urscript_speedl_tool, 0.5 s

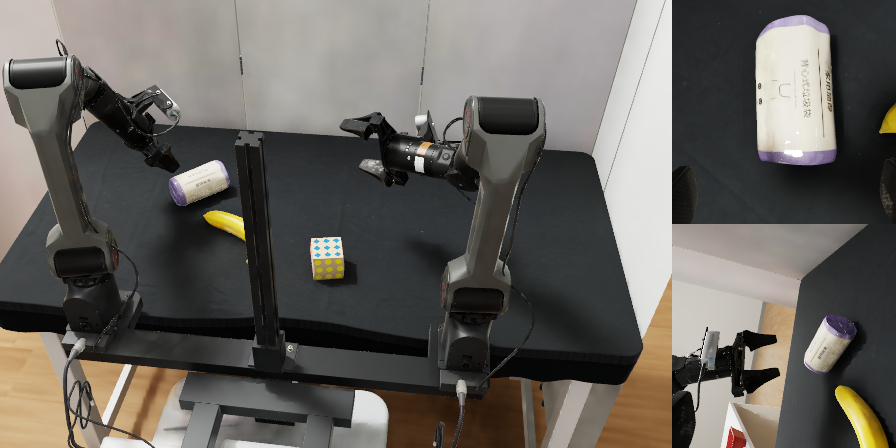R 40 764 1074, -81 19 55, 33 93 15, 99. L -344 850 1162, 41 87 29, 58 0 -82, 89. Camera 979, 0 67 75, 100 0 0

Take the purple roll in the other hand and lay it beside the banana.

speedl(in_tool([0.000, 0.000, 0.000, 0.00, 0.00, 0.00]), a=5) # right
rq_move(1) # right
speedl(in_tool([0.000, 0.000, 0.000, 0.00, 0.00, 0.00]), a=5) # left
rq_move(26) # left
